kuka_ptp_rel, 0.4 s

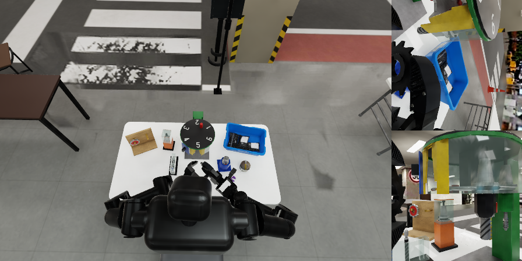R joints -1 -56 53 -118 -122 -10 23, 373 -65 222, 70 71 0, 0 0 -100, 72. L joints -14 40 -59 -131 38 28 26, 360 -74 224, 66 -66 -35, -70 -71 2, 93. Camera -106 -16 1473, 51 0 -86, 2 -100 1

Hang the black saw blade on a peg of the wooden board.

R: GRIP(58.2)
L: PTP_REL {A1 -1.04, A2 -2.11, A3 -0.32, A4 2.41, A5 -0.39, A6 0.14, A7 -0.57}
L: GRIP(92.5)
